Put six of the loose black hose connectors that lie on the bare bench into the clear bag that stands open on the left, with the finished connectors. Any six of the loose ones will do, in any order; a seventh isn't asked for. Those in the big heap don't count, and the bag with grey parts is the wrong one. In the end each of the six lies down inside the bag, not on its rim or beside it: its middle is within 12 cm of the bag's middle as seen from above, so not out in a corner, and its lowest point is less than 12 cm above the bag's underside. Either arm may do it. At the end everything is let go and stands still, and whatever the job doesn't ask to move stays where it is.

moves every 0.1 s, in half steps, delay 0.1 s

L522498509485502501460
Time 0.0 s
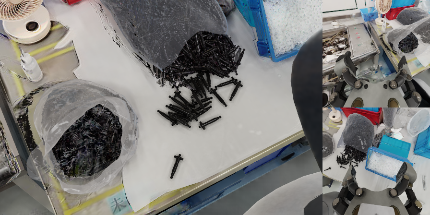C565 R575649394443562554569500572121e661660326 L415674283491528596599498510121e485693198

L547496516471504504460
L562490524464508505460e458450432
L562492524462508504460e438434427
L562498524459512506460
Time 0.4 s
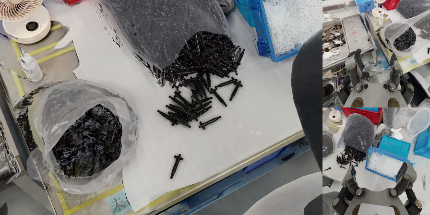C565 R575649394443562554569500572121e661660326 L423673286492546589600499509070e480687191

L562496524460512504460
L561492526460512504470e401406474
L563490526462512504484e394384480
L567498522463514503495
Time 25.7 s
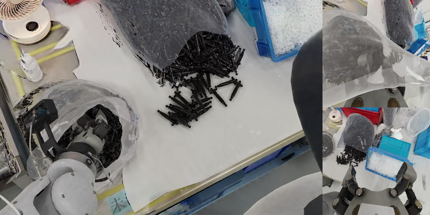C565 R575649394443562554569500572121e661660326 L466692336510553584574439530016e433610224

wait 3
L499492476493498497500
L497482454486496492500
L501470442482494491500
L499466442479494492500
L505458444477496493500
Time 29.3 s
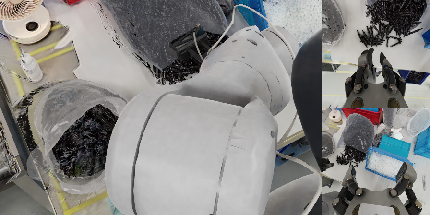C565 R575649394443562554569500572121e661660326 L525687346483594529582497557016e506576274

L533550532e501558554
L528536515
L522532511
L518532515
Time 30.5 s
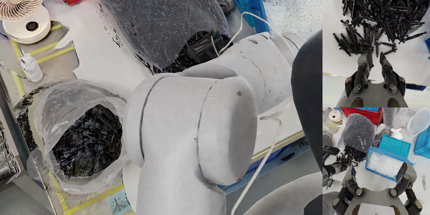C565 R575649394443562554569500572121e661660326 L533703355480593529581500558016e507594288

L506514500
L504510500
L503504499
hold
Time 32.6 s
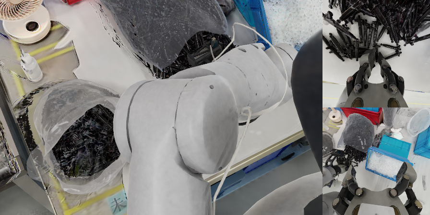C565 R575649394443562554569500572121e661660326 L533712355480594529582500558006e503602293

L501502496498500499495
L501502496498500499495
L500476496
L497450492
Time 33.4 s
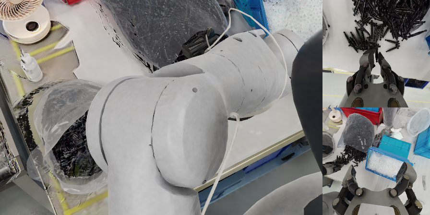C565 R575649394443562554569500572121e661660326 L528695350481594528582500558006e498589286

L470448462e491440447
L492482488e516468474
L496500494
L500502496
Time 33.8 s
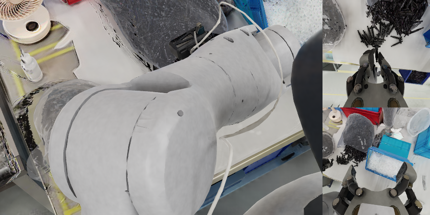C565 R575649394443562554569500572121e661660326 L523686345482594528583499556006e494579277

L502502494
L500502496
L500502496
L501502496
L501502496
L501502496
L501502496
L501502496
L501502496
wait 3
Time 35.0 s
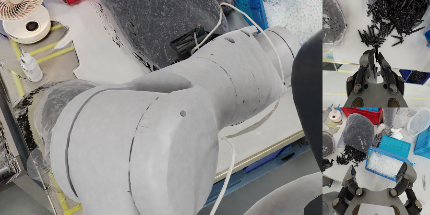C565 R575649394443562554569500572121e661660326 L523686344482594528583500556006e493578276

hold
L474470473501502498495
L449440444500504496495
L435422436500504496495e458432398
L435424434500506496495e473436387
L431432439501504496495
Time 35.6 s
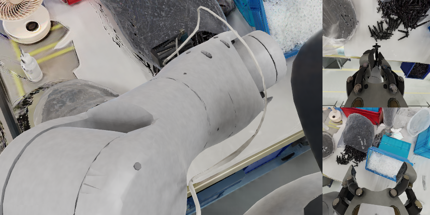C565 R575649394443562554569500572121e661660326 L514675333486595526585498553006e486570263

L435442441500500494495
L445456449500498494495e479476410
L448466456502496494495e497478419
L443476459501494496495
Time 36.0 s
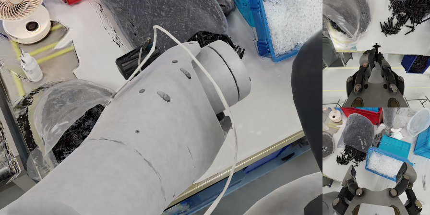C565 R575649394443562554569500572121e661660326 L504666322490596526585495552006e480564245

L443482459501492496495
L443490459502488494495
L442496461503486493495e488500437
L441506464505484493495e492502443
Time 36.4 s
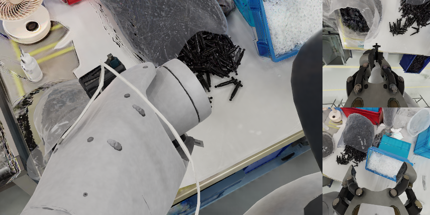C565 R575649394443562554569500572121e661660326 L491662312492596526581491558006e474563230

L436512467506484496495
L439520470507484494495
L440526472507482494495
L441534479509484493495
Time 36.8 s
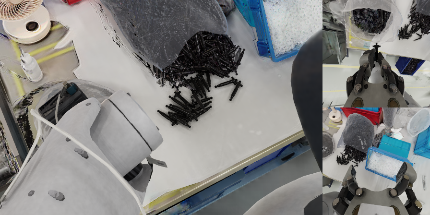C565 R575649394443562554569500572121e661660326 L479665306492595529574486566006e470565220

L444538485512486492495
L450546496516486491495
L453550505521488491495
L467556519526494489495
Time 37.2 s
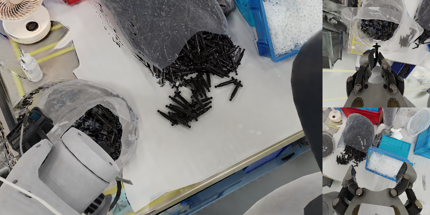C565 R575649394443562554569500572121e661660326 L469672305493592538567476570006e463570214

L476556534530498488495
L488552542531500491495
L496548548531502491495
L503544553531506493495
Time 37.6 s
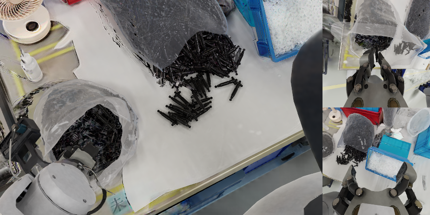C565 R575649394443562554569500572121e661660326 L463682314499580560564454562006e450581215

L501538554530506494495
L502524533517504496495
L501522526512502496495
L503514537518504498495
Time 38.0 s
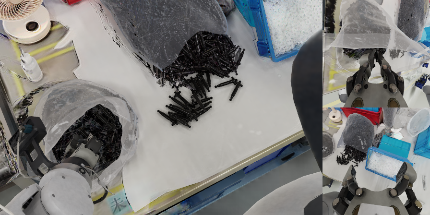C565 R575649394443562554569500572121e661660326 L464688323505568573565442550006e442590222

L500518532516504498495
L500514523511502498495
L498510521509500499495
L499506519508502501495
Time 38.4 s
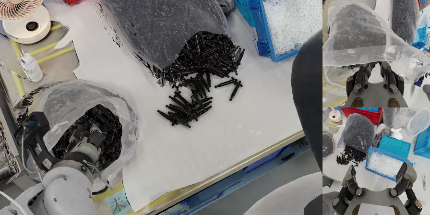C565 R575649394443562554569500572121e661660326 L465690328507560579565437542006e439595226

L498506516508502501495e490520509
L499506514506502500495e491520507
L499506514507500498495
L499504514507500498495
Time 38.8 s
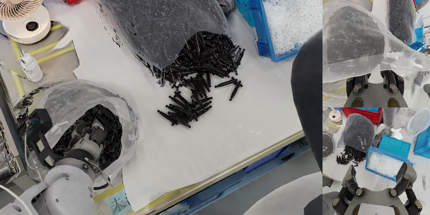C565 R575649394443562554569500572121e661660326 L466691332509556583566434537006e437599229

L498506512506502500495
L496502509504500501514
L496502505500500500511
L497500501500500500508
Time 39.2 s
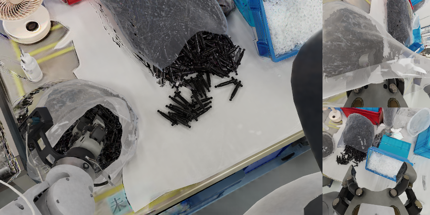C565 R575649394443562554569500572121e661660326 L466692334510553584566433534008e437600231

L496500500
hold
hold
hold
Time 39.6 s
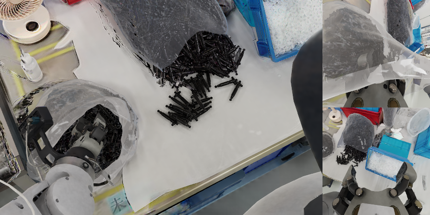C565 R575649394443562554569500572121e661660326 L466692334510553584566433534016e437600231

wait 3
L496490477491498501500
L497482454480496501500
L498472444477496500500
L495468440476496501500
L493466440473496503500
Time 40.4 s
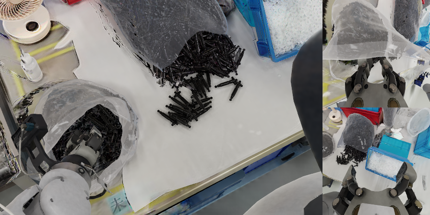C565 R575649394443562554569500572121e661660326 L464689324507565576565440546016e440594221

L495464440473498503500
L495462440473500504500e543454450
L495462440470500506500e546454458
L508452445467502509500
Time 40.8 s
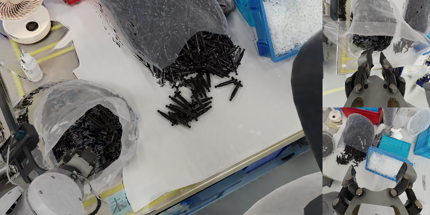C565 R575649394443562554569500572121e661660326 L463684312505578562565450558016e447586211

L520446450465506512500
L552434475470516516500
L578428494476522518500
L577442513485524516500
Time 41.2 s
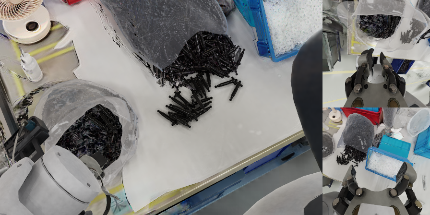C565 R575649394443562554569500572121e661660326 L470673302501593538572473564016e460574211

L564460523491522512500
L561474526493520508500e519480544
L560480528495522509500e519484546
L562488533495524507500
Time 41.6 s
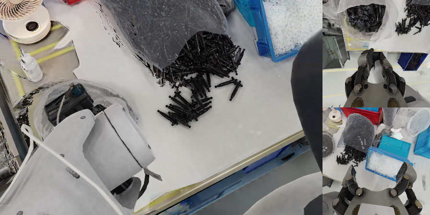C565 R575649394443562554569500572121e661660326 L484664306498595532583483554016e468567218

L561494536495524507500
L559502540495526507500
L558506539495526507500
L555514541498528506500
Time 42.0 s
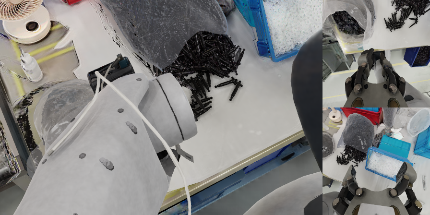C565 R575649394443562554569500572121e661660326 L496663314499595530592489539016e473564230

L554518543499530504500
L551524541499530504500
L550528543499528504500
L549532540499528504500
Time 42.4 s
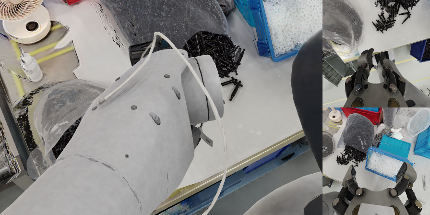C565 R575649394443562554569500572121e661660326 L505666322502595530597492521016e477564241

L547534540499530504500e509520566
L545536539499530502500e507524565
L547538540500528500500
L544540541501526503500
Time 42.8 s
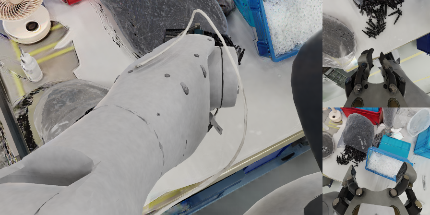C565 R575649394443562554569500572121e661660326 L515673332506595529600494497016e480568256

L544540541503526503500
L545540539501526503500
L543540538502524501500
L542542540502522501500
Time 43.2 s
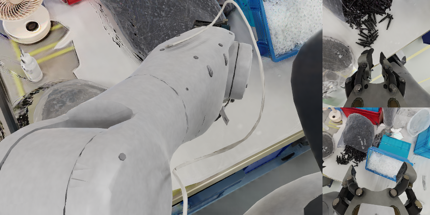C565 R575649394443562554569500572121e661660326 L524680341510595530598496478016e485573267

L543544538502520501500
L541544537501518503500
L541544537501518503500
L539548537502516501500e510552547
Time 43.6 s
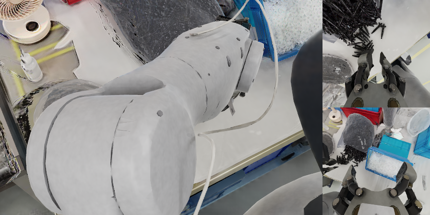C565 R575649394443562554569500572121e661660326 L531687348513594530594498466016e490579276

L535548531502514501500e502554544
L527532515500508500500
L522528511500506500500
L518530514500506500500
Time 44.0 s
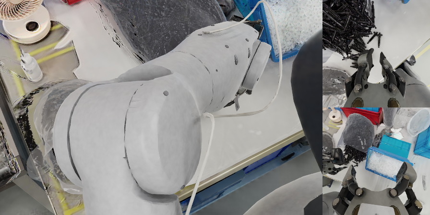C565 R575649394443562554569500572121e661660326 L538696355515594530590499457016e492588284

L517532511500506500500e496536522
L512520507e487530516
L510516502
L507516503
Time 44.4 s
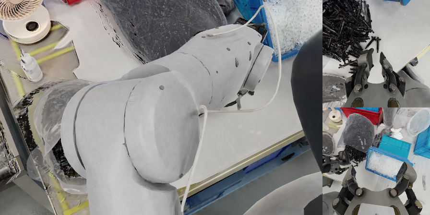C565 R575649394443562554569500572121e661660326 L540701357516594530589500454016e492593288

L506518502500502500500
L504516501e487522510
L504516501e484524509
L506514500
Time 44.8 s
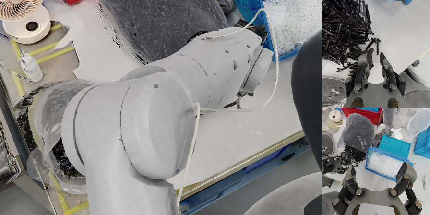C565 R575649394443562554569500572121e661660326 L541704358516594531588501453016e491596289

L506514500
L504508500
L503506499e495510502
Le493508502
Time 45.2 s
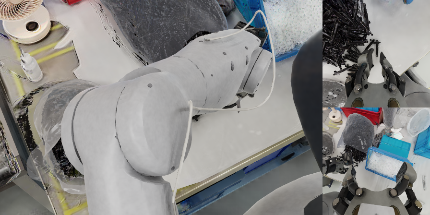C565 R575649394443562554569500572121e661660326 L542705358516594530588500453016e490599290

hold
hold
hold
L501508498500502500500
L502516501
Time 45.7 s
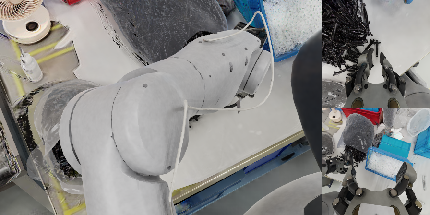C565 R575649394443562554569500572121e661660326 L542706358516594530588500453016e490600290

L502520501500504500500
L503522499
L501522498e486526508
L501522498e484530509
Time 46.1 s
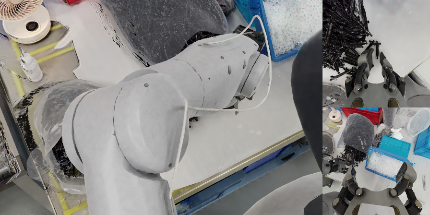C565 R575649394443562554569500572121e661660326 L542709359517594530587500451016e490602291

L503514497
L503506497
L503502499498500499484
L501502498498500499484
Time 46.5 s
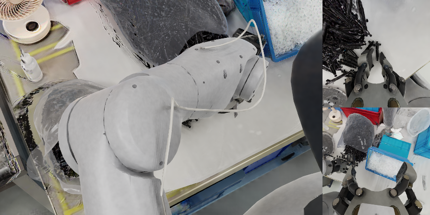C565 R575649394443562554569500572121e661660326 L542712359517594530587500451016e488605292

L503502499500500500494
L503502499500500500495
L503502497500500500495
L503502497500500500495
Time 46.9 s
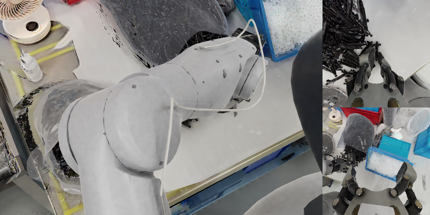C565 R575649394443562554569500572121e661660326 L541712359517594530587500451006e487605292

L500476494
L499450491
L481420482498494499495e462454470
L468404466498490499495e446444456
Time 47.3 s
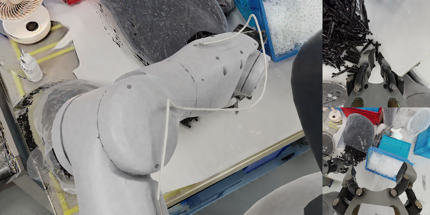C565 R575649394443562554569500572121e661660326 L541707358517594530587500452006e487603291

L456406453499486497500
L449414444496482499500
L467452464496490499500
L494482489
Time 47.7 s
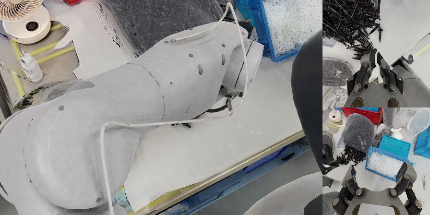C565 R575649394443562554569500572121e661660326 L531688349514595530593498462000e475591280

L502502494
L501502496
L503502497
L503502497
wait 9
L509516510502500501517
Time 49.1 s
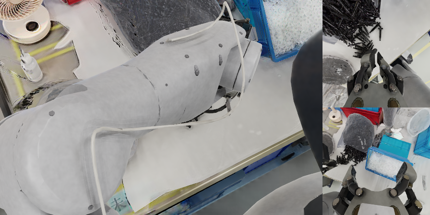C565 R575649394443562554569500572121e661660326 L531687348514595529593498462000e474589279

L518530520502502501517
L521540528501504503512
L524540533
L514526518
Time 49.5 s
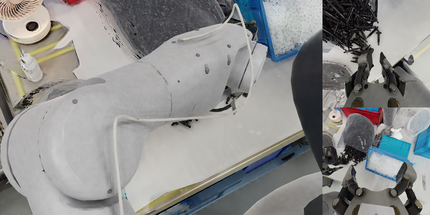C565 R575649394443562554569500572121e661660326 L534692351514594530592499461016e477593283

L511524515502502501500
L509524521
L511528517
L506516513502500501500
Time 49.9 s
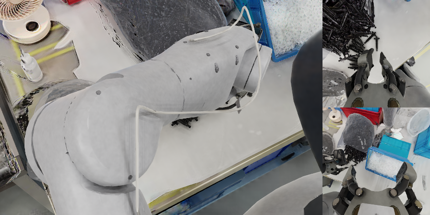C565 R575649394443562554569500572121e661660326 L538698354514594530591499459016e481597287

L502514507
L498516506
L498516506
L498514506
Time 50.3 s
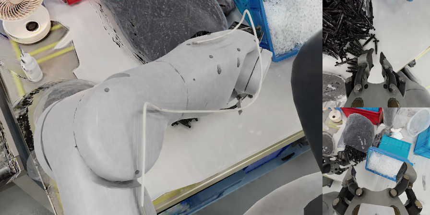C565 R575649394443562554569500572121e661660326 L539702356515594530591499459016e483600289

L498512506
L496514505
L498512506
L496508505
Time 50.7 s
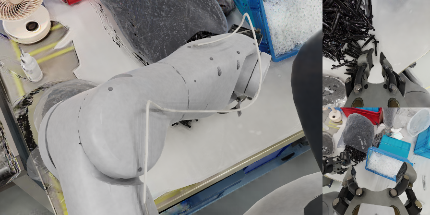C565 R575649394443562554569500572121e661660326 L540705356515594530591499459016e483602290

L496502505e491510501
L496500505e491508501
L499498504
L496496505
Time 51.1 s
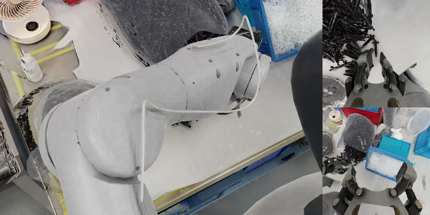C565 R575649394443562554569500572121e661660326 L540706356514594531591499459016e483604290

L496496505
L496498505
L497498503
hold
hold
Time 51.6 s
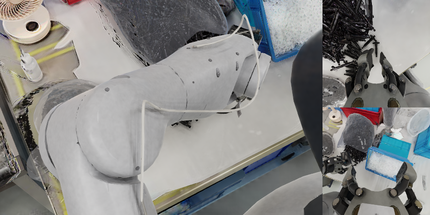C565 R575649394443562554569500572121e661660326 L539706357514594531591500459016e483604290

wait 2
L497508501
L497516501
L498522499
L500522500
L502522501
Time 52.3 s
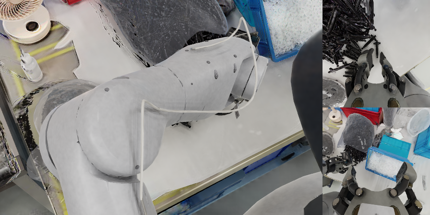C565 R575649394443562554569500572121e661660326 L539708357514594531591500459016e482605291

L502522501
L500516500
L500508500
L499502502502500501484
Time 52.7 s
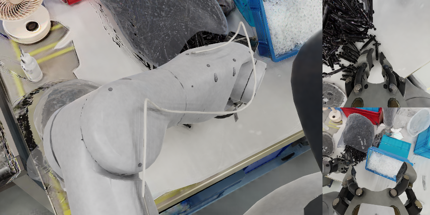C565 R575649394443562554569500572121e661660326 L539712357514594531591500459016e483607292

L500502500502500501484e494508500
L501502498500500500494e493508502
L503502497
L503502499
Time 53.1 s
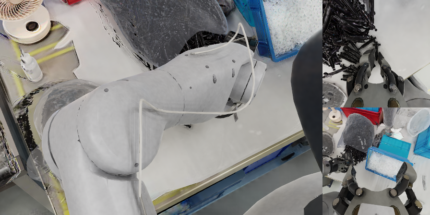C565 R575649394443562554569500572121e661660326 L539712357514594532591500460006e482608291

hold
L500476496
L497450492
L481418482501494498496
L467402468498490499496
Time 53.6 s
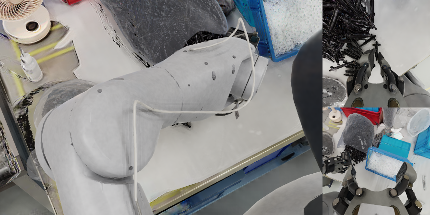C565 R575649394443562554569500572121e661660326 L538705355514594531592500460006e480604289

L453402454498484499496
L446410445499478497496
L467450464499488497496
L492482488
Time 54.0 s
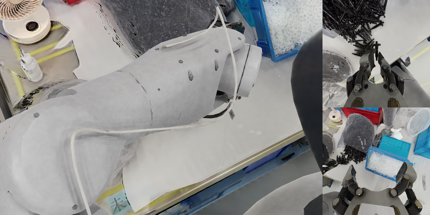C565 R575649394443562554569500572121e661660326 L529687347511594531596498472006e471592279

L501500496
hold
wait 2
L473472470496486499496
L445442442494472498496
